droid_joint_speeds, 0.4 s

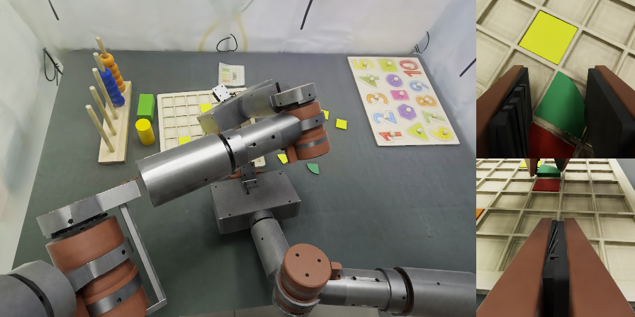R joints -54 110 19 -59 -40 73 85, 470 91 28, 92 16 -37, 17 -99 0, 0. L joints -131 -106 148 -53 8 94 -100, 599 127 27, 49 33 -81, 56 -83 0, 24. Camera 205 163 564, 46 -12 -88, -8 -99 9

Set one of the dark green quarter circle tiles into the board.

[0.00, 0.00, 0.00, 0.00, 0.00, 0.00, 0.00, 1.00, -0.01, 0.00, 0.00, 0.00, 0.00, 0.01, 0.00, 0.73]
